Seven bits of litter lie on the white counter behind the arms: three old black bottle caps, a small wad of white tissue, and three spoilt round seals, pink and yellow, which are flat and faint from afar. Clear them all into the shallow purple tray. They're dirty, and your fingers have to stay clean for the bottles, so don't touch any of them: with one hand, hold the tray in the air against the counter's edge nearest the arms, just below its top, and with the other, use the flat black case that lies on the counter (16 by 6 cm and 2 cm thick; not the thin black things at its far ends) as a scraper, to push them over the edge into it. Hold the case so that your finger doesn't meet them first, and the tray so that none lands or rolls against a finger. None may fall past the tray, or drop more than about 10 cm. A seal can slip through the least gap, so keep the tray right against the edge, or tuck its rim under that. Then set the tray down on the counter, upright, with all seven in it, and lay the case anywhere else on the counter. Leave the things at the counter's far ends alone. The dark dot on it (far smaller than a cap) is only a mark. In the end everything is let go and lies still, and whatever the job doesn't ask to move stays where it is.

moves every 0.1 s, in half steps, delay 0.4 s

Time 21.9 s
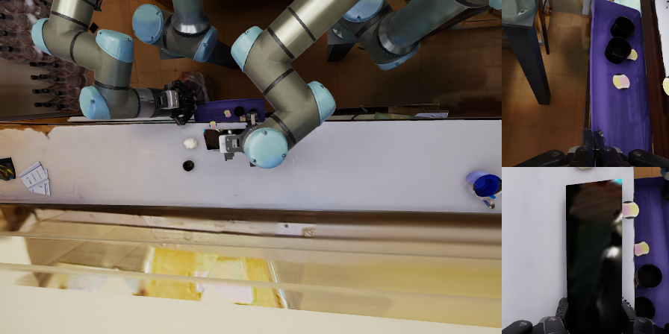C608 R454707224470595494493504600048 L414719246549587497511490401002

R500500518
R498488508
R500476500
R496452483 L496500501
R495440472 L491500502
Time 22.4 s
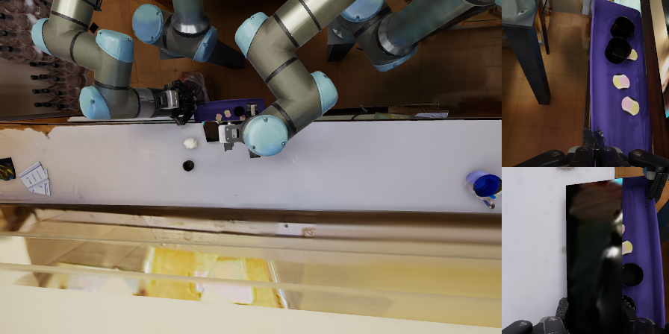C608 R454707230470595494493504600048 L414719246549587497511490401002

R478450445500496500490 L477500503
R467472426500494500490 L464500504
R449492399500490500490 L446498503
R439496386500488500490 L435498505
R434500381500486500490 L428498499
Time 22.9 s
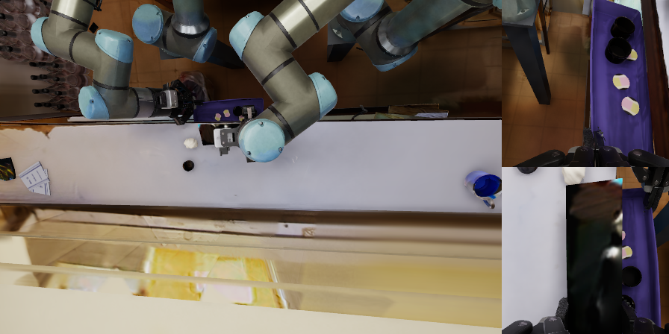C608 R453697225470595494492504600048 L413719247549587497511491401002

R438500382500488500490 L430500493
R451510406500490500490 L441500490
R462520427500492500490 L449500490
R480540462 L466498494
R490554481 L477498494
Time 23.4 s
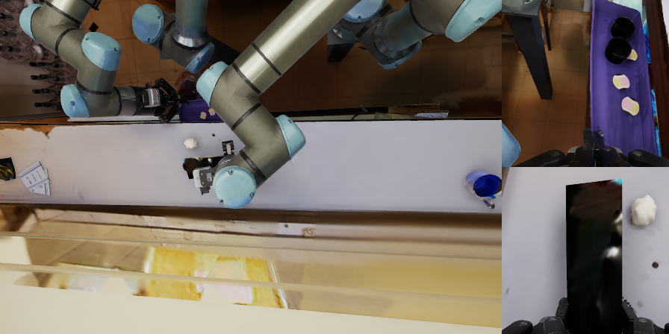C608 R439697201471595491483504598048 L399719247549587497511490401002

R499550498 L490498498
R499534498 L497498497
R499514498
R499506498
R500502500
